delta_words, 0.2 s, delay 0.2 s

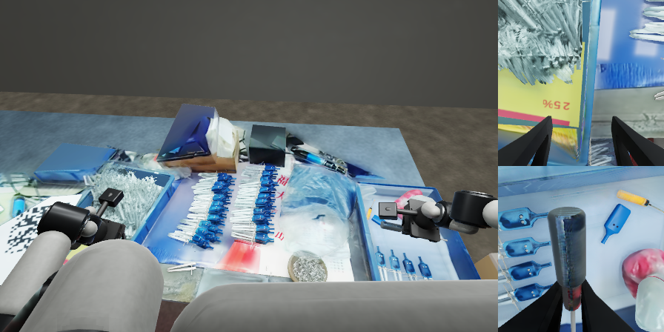R 420 650 349, -1 98 20, 26 -19 94, 15. L -393 602 319, -6 94 34, 97 13 -21, 50. Base. Camera 763, -3 73 69, 100 4 0

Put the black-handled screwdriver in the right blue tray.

R right 16 down 61 away 19 tipaway 1 cw 2 tipright 1 close 15 L right 0 tipaway 0 B500500500
